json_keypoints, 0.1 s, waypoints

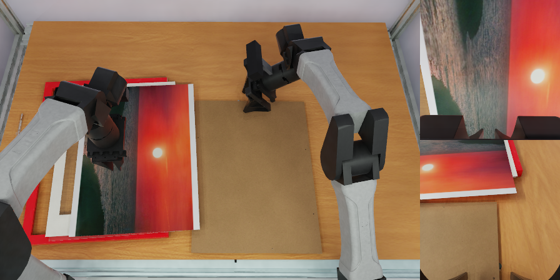R 489 -109 33, -3 76 -65, 100 0 -4, 58. L 275 209 99, 8 0 -100, 3 -100 1, 15. Camera 18 5 843, 40 -1 -92, 0 -100 2
{"right": {"points": [492.5, -200.1, 111.3, 450.1, -109.2, 34.6, 528.3, -109.2, 31.3]}, "left": {"points": [266.1, 209.0, 219.0, 275.7, 190.9, 99.4, 274.5, 226.1, 99.2]}}

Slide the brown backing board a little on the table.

{"right": {"points": [492.0, -200.6, 112.0, 448.5, -109.9, 35.3, 528.4, -109.9, 31.7]}, "left": {"points": [236.1, 135.9, 228.8, 247.7, 119.1, 109.5, 245.7, 151.1, 109.1]}}
